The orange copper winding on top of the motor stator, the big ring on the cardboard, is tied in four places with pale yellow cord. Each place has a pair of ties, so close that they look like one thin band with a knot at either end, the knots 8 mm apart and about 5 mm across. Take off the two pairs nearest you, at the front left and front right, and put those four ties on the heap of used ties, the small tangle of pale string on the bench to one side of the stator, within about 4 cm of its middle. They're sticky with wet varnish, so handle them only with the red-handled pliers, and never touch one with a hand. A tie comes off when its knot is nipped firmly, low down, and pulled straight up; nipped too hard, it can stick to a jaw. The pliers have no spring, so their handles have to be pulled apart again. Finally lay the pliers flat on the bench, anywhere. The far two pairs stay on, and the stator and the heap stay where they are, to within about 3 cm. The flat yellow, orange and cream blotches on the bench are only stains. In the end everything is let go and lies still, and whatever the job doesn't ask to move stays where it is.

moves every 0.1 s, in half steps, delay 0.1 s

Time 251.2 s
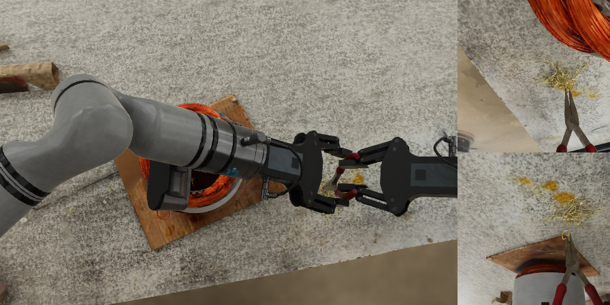C577 R533659281412546510490502401022e603650229 L535663281580559493510498599056e428619252

R502498500502500516516
R502498498500500512515
R500498500499500504510
R500498500500500500509
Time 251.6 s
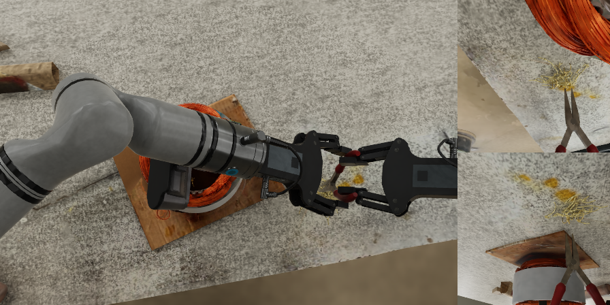C577 R534659281409540510490502401029e602651228 L535664281580559492511499599061e429620252

R500498500500500500509
R500498500500500500495 L502498498500500500490
R500498502500500500495 L502498500
R500498502500500500495 L500500500
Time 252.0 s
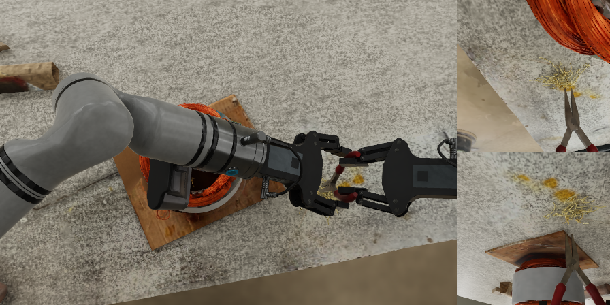C577 R534659281409540510490501400026e602651228 L535663281580559492511499599059e429620252

R500498502502502500495 L500500500500500500474
R500498502500502500495 L500500500500500500474
R500500502500500500495 L500502500500500500478
R500500502500500500495 L498502500500500500480
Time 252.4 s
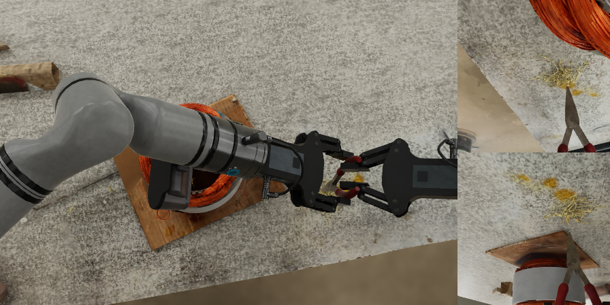C577 R533659281409540510490501401015e602651228 L535663281581559492511498599051e429619252

R500500500500500500495 L498502500500500500480
L498502500500500500480
hold
hold
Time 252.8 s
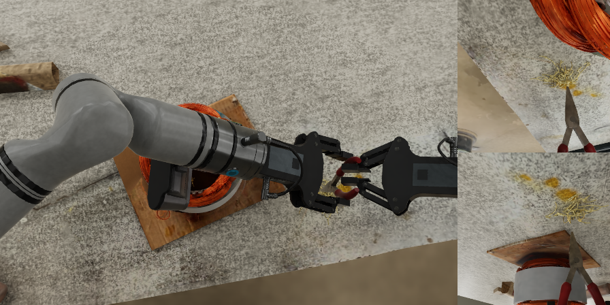C577 R534659282409540510489501401009e602651228 L535663281581559492511498599051e429620252

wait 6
R513494496
R525488494
R537486493
R542484492
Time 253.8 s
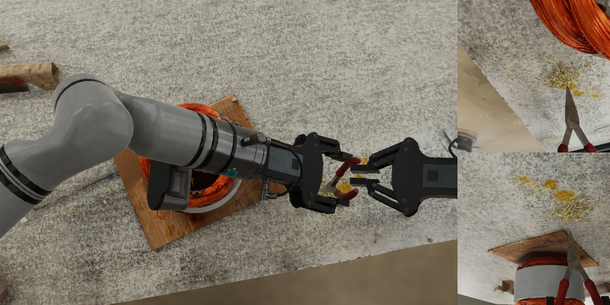C577 R537657281409539510490502401009e604650228 L535663281581559492511498599051e429620252

R527490494
R508498497
hold
hold
